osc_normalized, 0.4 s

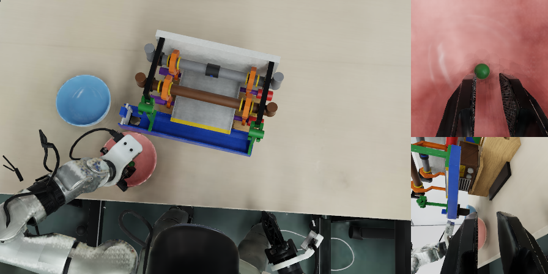R 142 -124 102, 87 47 -12, 0 -24 -97, 17. L 222 195 32, 32 -25 -91, -60 -80 1, 21. Camera 77 -5 940, 26 3 -97, 13 -99 0

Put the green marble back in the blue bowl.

[0.000, 0.000, 0.000, 0.000, 0.000, 0.000, 0.58, 0.020, -0.015, -0.058, -0.001, 0.004, -0.002, 0.47]
